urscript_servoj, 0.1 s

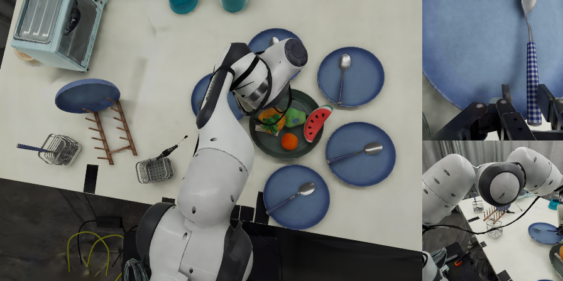R joints -17 54 -6 -68 35 115 16, 729 -169 48, 11 43 -89, 79 50 34, 33. Camera 421 -205 926, 13 15 -98, -2 -99 -15
servoj([-0.2971, 0.9499, -0.0993, -1.1953, 0.6191, 2.0147, 0.2723])
rq_move(161)

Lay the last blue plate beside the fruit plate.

servoj([-0.2924, 0.9428, -0.1056, -1.2046, 0.6172, 2.0210, 0.2808])
rq_move(163)
